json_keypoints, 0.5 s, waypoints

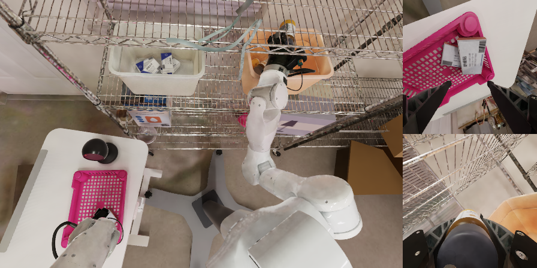R 482 -449 427, 61 -79 10, -58 -52 -63, 50. L 291 463 119, 20 45 -87, -54 79 29, 79. Camera 225 91 876, 21 -22 -95, -52 -85 8
{"right": {"points": [408.9, -354.1, 414.5, 501.7, -430.6, 448.6, 461.5, -467.1, 404.9]}, "left": {"points": [267.6, 409.7, 223.8, 264.4, 502.7, 133.2, 317.8, 423.9, 104.9]}}

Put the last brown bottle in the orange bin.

{"right": {"points": [424.8, -396.0, 400.1, 500.2, -490.0, 391.8, 484.3, -496.3, 368.5]}, "left": {"points": [266.4, 415.5, 217.4, 259.5, 508.0, 126.2, 316.4, 430.0, 98.2]}}
